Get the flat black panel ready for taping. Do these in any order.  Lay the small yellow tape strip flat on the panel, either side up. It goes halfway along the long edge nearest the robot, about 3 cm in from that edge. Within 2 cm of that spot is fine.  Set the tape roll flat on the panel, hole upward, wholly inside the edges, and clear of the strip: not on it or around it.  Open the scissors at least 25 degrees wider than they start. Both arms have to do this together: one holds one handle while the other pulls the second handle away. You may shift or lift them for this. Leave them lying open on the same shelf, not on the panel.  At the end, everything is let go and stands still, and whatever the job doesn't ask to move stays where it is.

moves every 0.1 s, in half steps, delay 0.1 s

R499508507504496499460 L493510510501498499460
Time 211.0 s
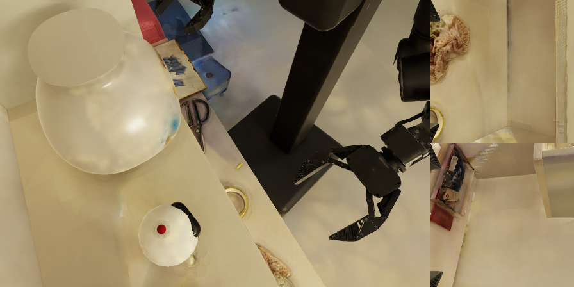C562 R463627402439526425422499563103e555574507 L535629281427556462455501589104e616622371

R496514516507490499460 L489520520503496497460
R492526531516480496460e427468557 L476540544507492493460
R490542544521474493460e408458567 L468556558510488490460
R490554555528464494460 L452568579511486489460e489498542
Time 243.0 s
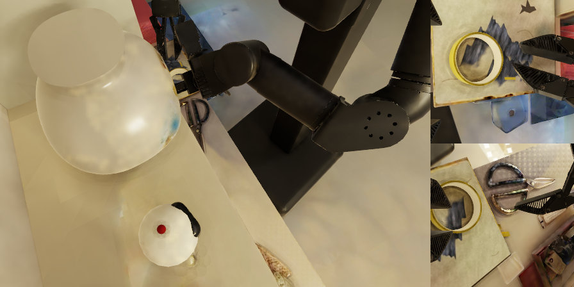C562 R461662407501577436400501499025e488569517 L478666388475580554591500542098e568605318

R520506401501500501500 L534498449492508497500
R510510414 L530498456493508499500
R501512422 L525496463494508500500
R496514431 L523498466496508499500
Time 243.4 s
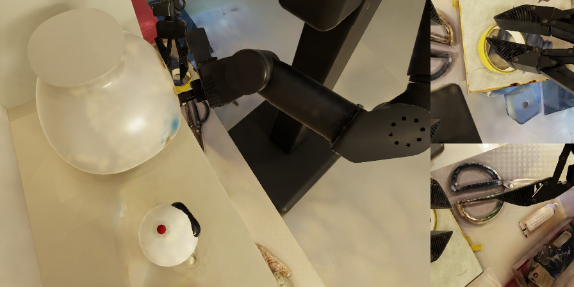C562 R466666390501578437400501500025e473577506 L485666379480583552593500536098e573601312

R494514438 L520496472496506499500
R494516452 L514498475496504499500e516496490
R496514462 L513496482e514498494
R496510476 L508496489499502501500
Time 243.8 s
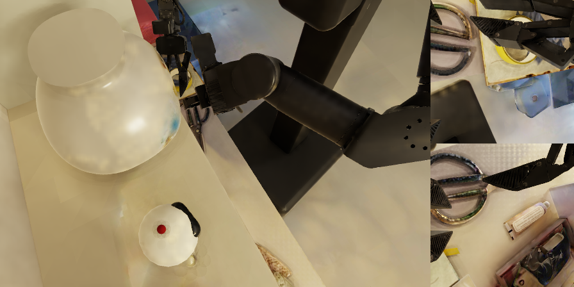C562 R466669379501577437400501500025e474590498 L489667374483585550595499532098e576599309

R496508484 L507496490
R496506493 L503498494
R499504499
R496502501
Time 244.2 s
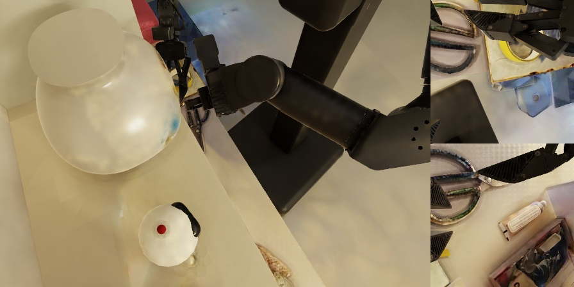C562 R466670376501577436400501500025e474593496 L490666373483585550595500532098e578599309

R496502501
R496502501
R496502501
R496502501
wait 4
R501506496 L497508506500500500460
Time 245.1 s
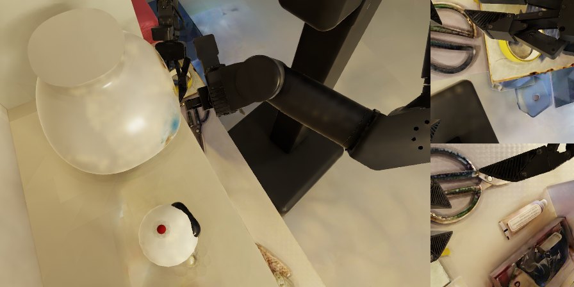C562 R465670376500577436400500500025e474594495 L490666373483585550595500532098e577599309

R500510492501498501500 L496518513500500500460
R501514484 L494526520501498499460
R500516480500496500500 L496530524501498499460
R503518480 L496532524500498500466
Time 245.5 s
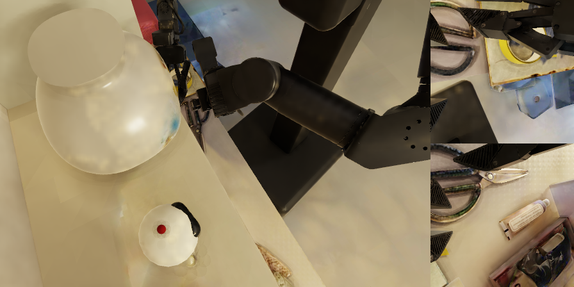C562 R465674374501578437400500498025e474596493 L489671374483585550594500533050e576601311

R501516482499496499500 L496532527500498500477
R501512484 L496528524501498499489
R499508487500498500500 L499524521
R501504490 L499518516501498501500
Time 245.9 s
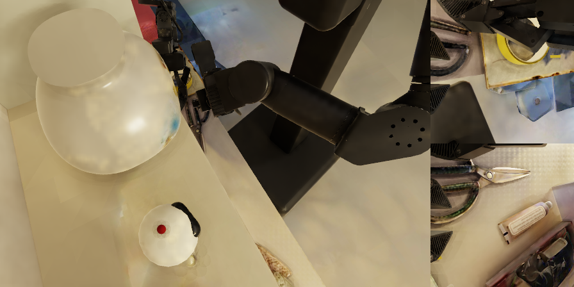C562 R465676371503578437400500496025e474598490 L488676378482585549594500534027e575603313

R501504493 L500514514
R501504496 L501508510
L500502506
L499500504
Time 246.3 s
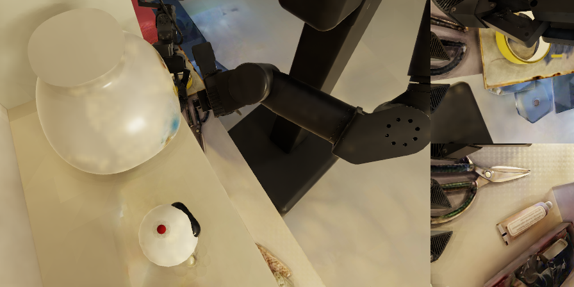C562 R465677370503578438400500495025e474599489 L488678379481585549594500535027e575604314

L499500504
L499500504
L500500503
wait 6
R500500500500498500475 L500500503500500500474
R500500500500498500475 L500500503500500500474
R499500501500500500484 L501500501501500499483
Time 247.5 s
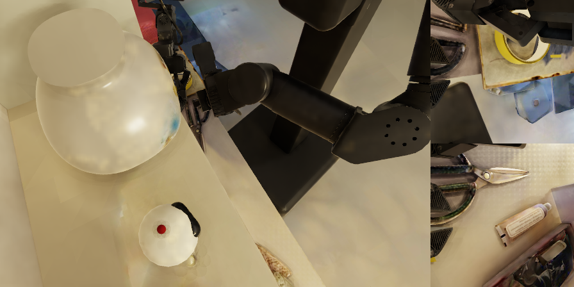C562 R466677370504578437400500495007e474599489 L487678379481585550594501535008e575605315

R497500503500500500494 L503502500500500497494
R497500503500500500494 L503502500499500499494
R497500503500500503494 L503502500500500500494
hold
